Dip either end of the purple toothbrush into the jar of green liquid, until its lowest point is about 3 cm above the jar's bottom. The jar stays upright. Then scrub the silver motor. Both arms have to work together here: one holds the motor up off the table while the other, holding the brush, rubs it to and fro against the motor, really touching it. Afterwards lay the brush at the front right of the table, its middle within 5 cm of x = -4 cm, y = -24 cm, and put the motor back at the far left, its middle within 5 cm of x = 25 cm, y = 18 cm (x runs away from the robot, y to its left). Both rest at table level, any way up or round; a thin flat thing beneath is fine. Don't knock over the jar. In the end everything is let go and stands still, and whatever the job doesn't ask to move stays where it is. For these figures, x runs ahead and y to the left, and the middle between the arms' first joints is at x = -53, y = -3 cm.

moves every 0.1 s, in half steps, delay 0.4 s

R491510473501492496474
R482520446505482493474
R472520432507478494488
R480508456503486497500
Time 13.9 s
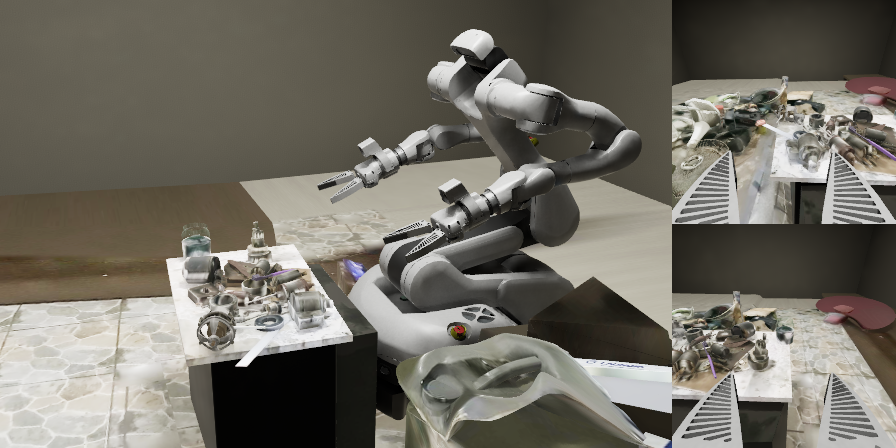C521 R485665767411536472469499595119e645614802 L533660641412534467466504594119e687610698

R480508456503486497475
R478518445504482495474
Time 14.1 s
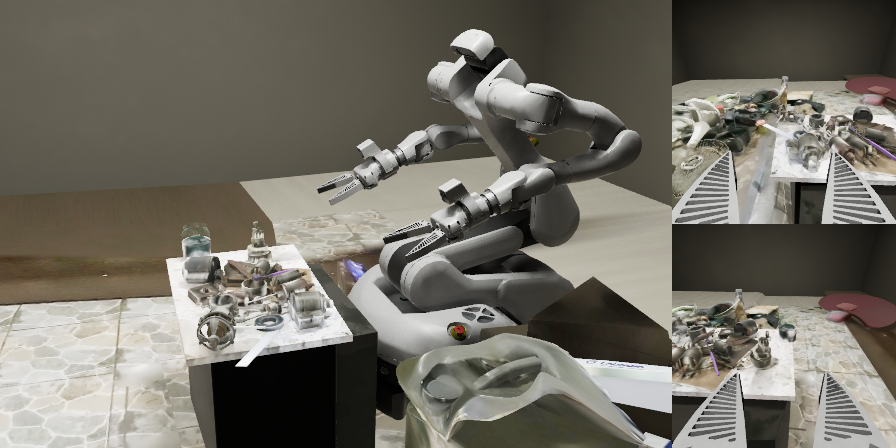C521 R485667764413539469466499594097e643617803 L533660641412534467466504594119e687610698

R472518432504478495488
R471520431505478493476
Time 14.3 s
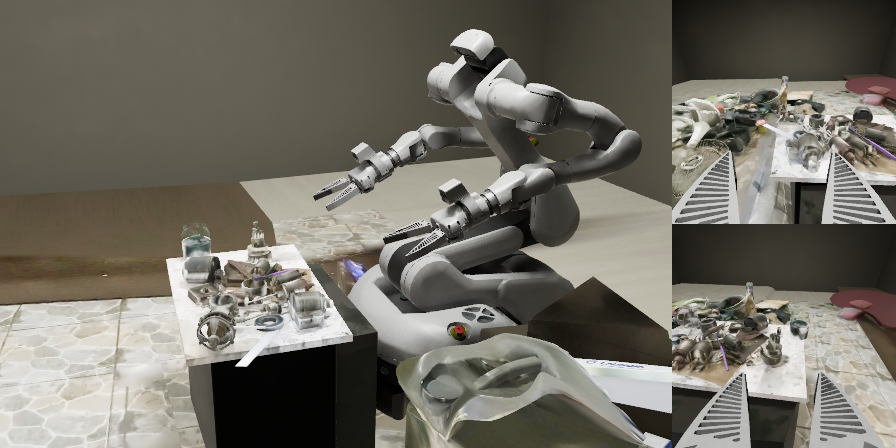C521 R482669758416541464460498592091e638625806 L533660641412534467466504594119e687610698

R471520431505478493474
R471520429505478493488
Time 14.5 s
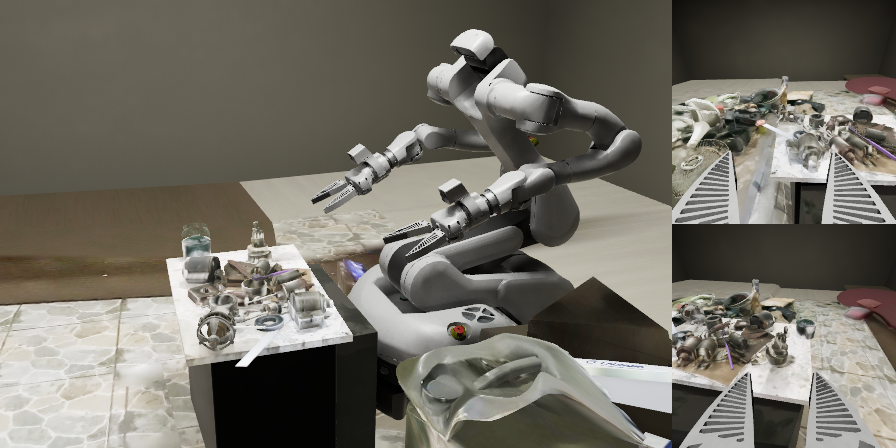C521 R481671754419543461455498589070e633631807 L533660641412534467466504594119e687610698

R483510455503486497500
R482510457503486497480
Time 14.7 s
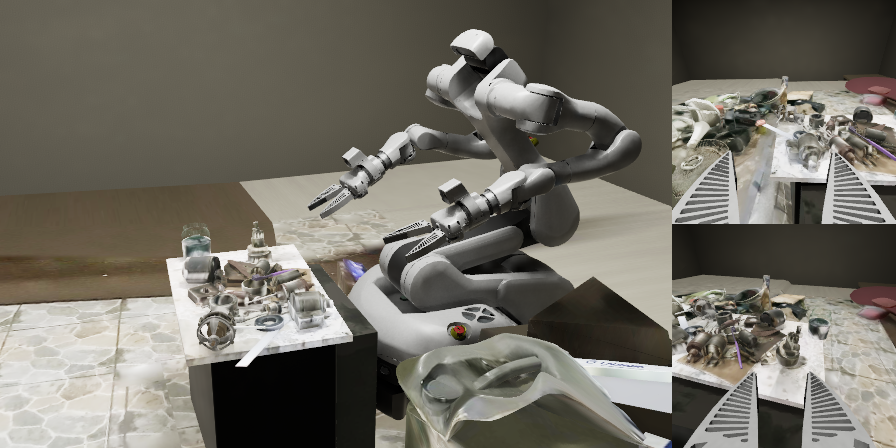C521 R479673747423546455449497586058e625639809 L533660641412534467466504594119e687610698

R482524442505482493479
R474526432505480493490
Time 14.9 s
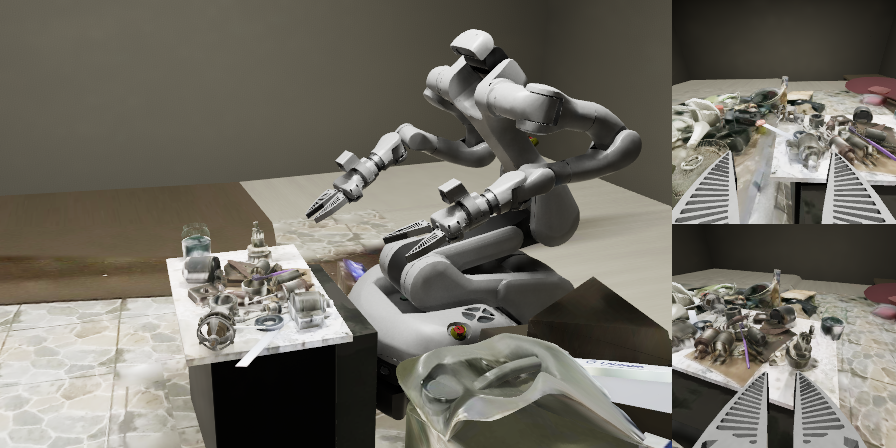C521 R476676740428549451442498582036e616646810 L533660641412534467466504594119e687610698

R472524434504482495500
R473528436504482495500
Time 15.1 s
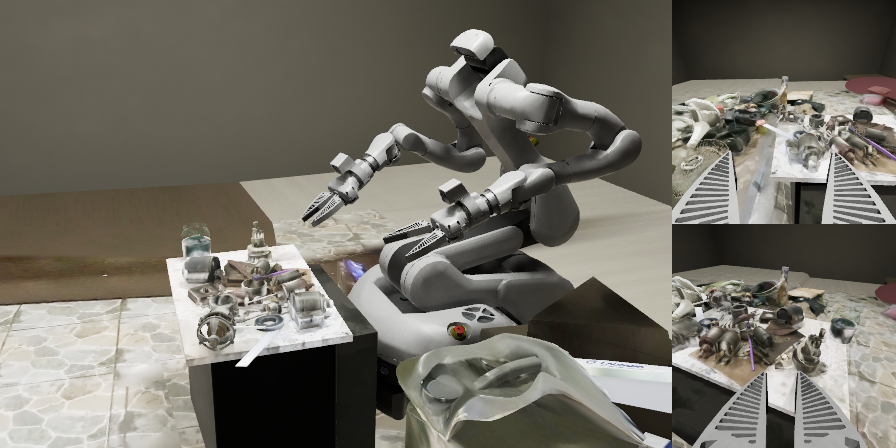C521 R474677736431550448438497579032e608650810 L533660641412534467466504594119e687610698

R475526441504484495500
R481516461503490497500
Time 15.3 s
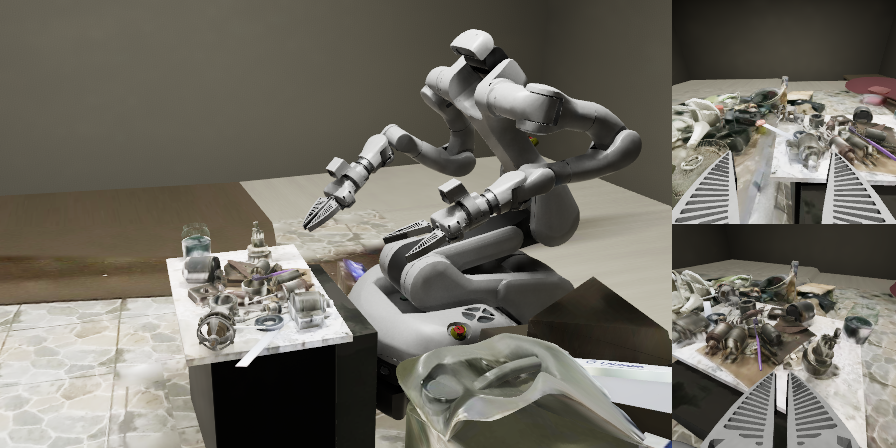C521 R473680730436553445433498575014e599654810 L533660641412534467466504594119e687610698

R484512468503492499500
R491516469501492496500
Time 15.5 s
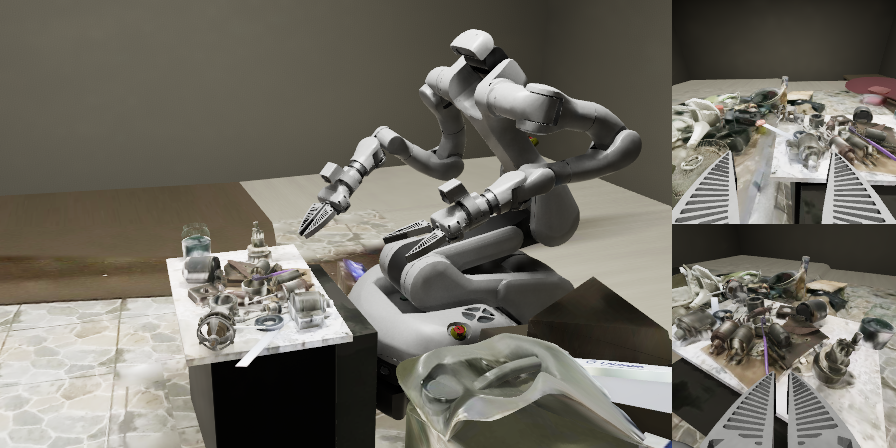C521 R471683723441555441429498570016e590657809 L533660641412534467466504594119e687610698

R490516470501492496500
R492514476501494498500e464500505
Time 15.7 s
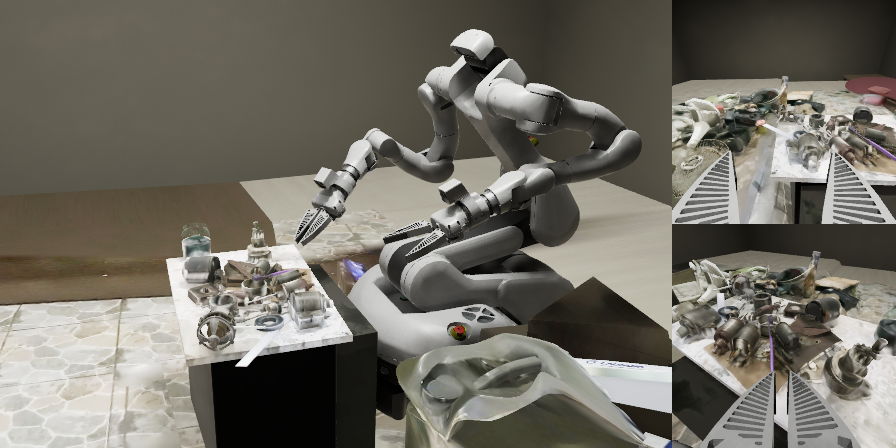C521 R469686718445557439426499567016e583659808 L533660641412534467466504594119e687610698

R494512481501494498500e469498508
R490508486
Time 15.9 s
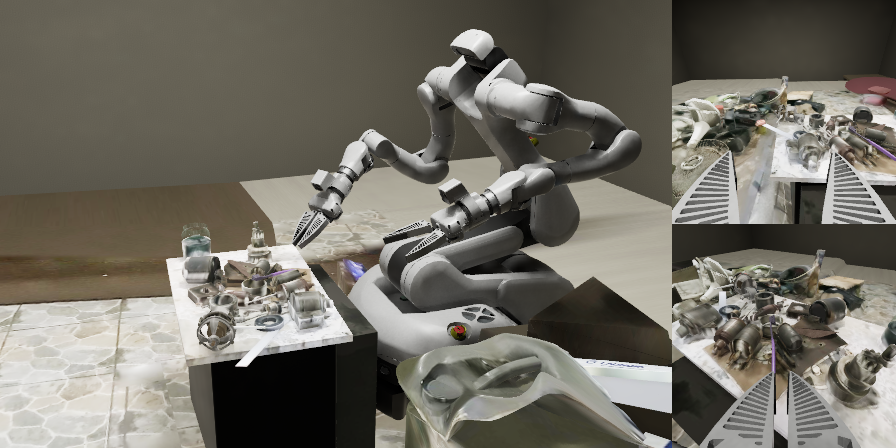C521 R467687715446558438424499565016e579659807 L533660641412534467466504594119e687610698

R493504485
R494502487500496500500
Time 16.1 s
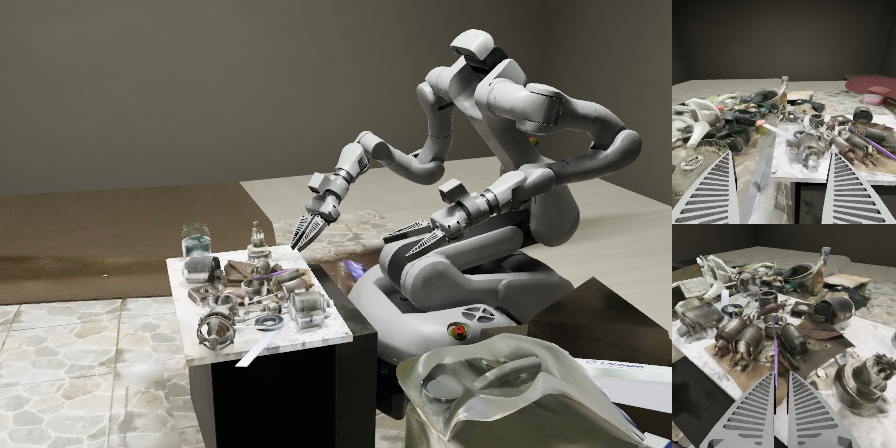C521 R467689712449559437422500563016e575660806 L533660641412534467466504594119e687610698

R493502489
R496504488
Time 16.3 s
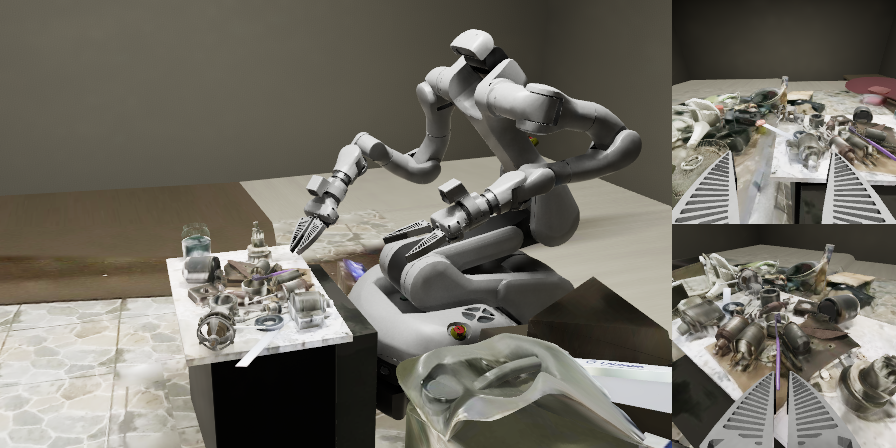C521 R466690711450559437421500562016e573660807 L533660641412534467466504594119e687610698

R499504487501496498500
R497502492e481498504
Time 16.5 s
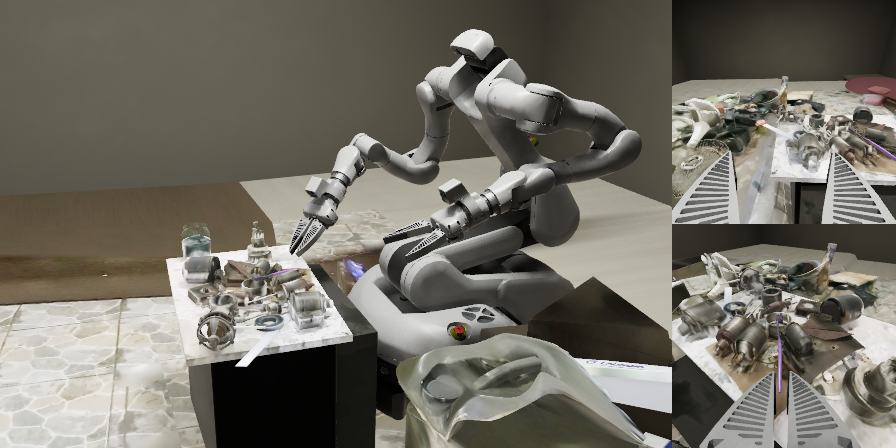C521 R466691709451560436421500561016e572660807 L533660641412534467466504594119e687610698

R500502496
R500502500
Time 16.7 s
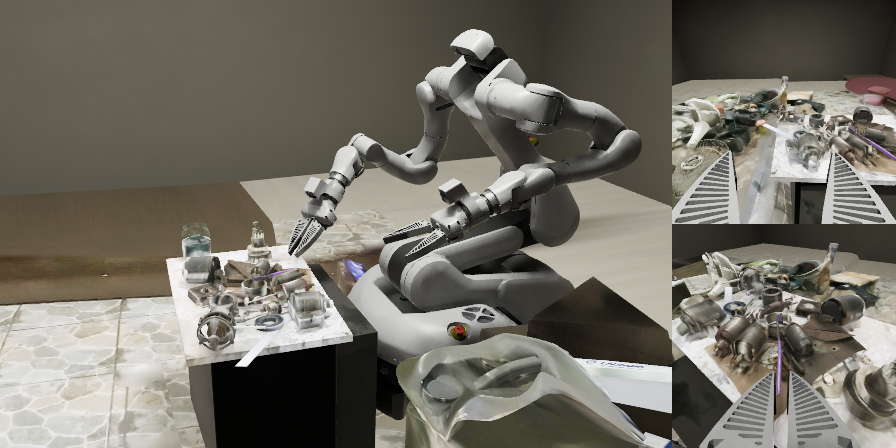C521 R465691708452560436420500560016e570660806 L533660641412534467466504594119e687610698

hold
hold
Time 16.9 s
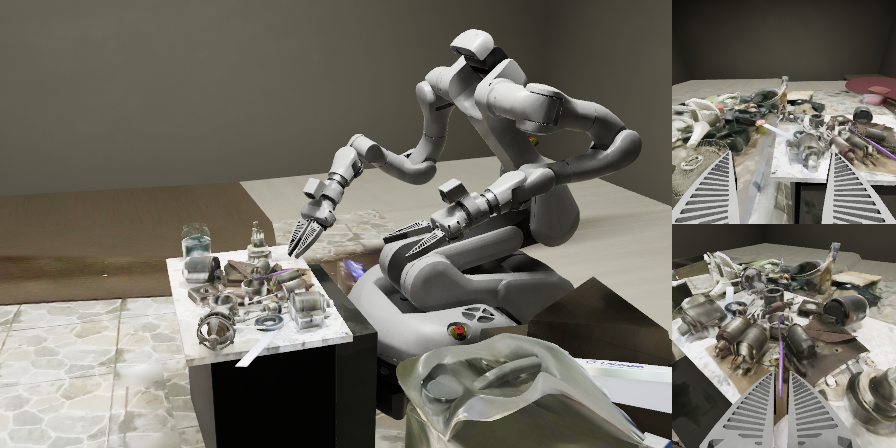C521 R465692707452560436420500560016e569660806 L533660641412534467466504594119e687610698

hold
R495520490
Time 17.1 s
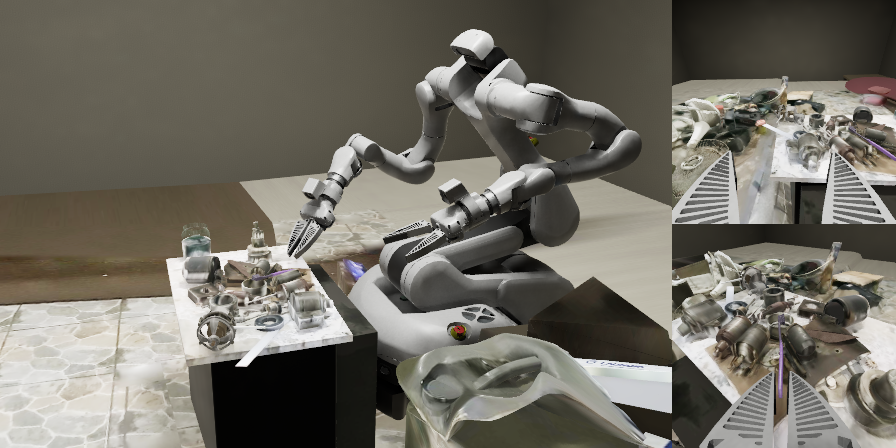C521 R465692707453560436419500559016e568660807 L533660641412534467466504594119e687610698

R489540479
R480544475
R478540474
R481526482
